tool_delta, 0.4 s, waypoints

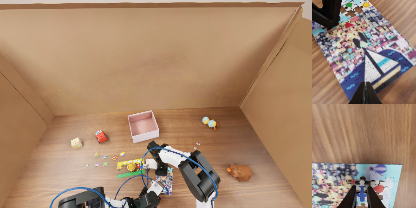R 24 890 301, 1 100 -3, 13 2 99, 13. L -2 893 198, 48 69 54, 74 1 -67, 2. Camera 909, -1 72 70, 100 1 0

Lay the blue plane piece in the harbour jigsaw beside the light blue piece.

R500501500499500500507 L498500500501497501501
